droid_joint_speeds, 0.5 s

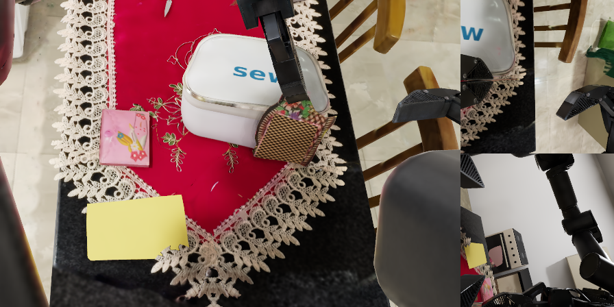R joints -29 -76 49 -108 -76 -5 71, 326 -138 170, -14 99 1, 95 14 -29, 103. L joints -100 18 -97 -76 53 44 -71, 442 -49 110, -38 -43 -82, -93 20 32, 1. Camera 1 196 697, 50 -22 -84, -12 -98 18

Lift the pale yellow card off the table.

[-0.02, 0.01, 0.00, -0.04, 0.06, 0.04, -0.07, 0.00, 0.00, 0.00, 0.00, 0.00, 0.00, 0.01, 0.00, 0.78]
